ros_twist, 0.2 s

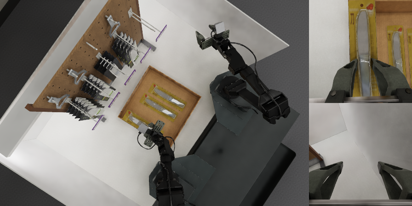R 288 -433 272, 75 -35 -56, -48 -87 -9, 68. L 235 134 113, 46 0 -89, 6 -100 3, 28. Camera 251 54 1436, 3 -4 -100, -82 -57 0

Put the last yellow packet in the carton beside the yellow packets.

right_twist: {linear: {x: 0.000, y: 0.000, z: 0.000}, angular: {x: 0.00, y: 0.00, z: 0.00}}
right_gripper: {position: 0.069}
left_twist: {linear: {x: -0.040, y: -0.112, z: -0.022}, angular: {x: 0.05, y: 0.09, z: 0.03}}
left_gripper: {position: 0.000}
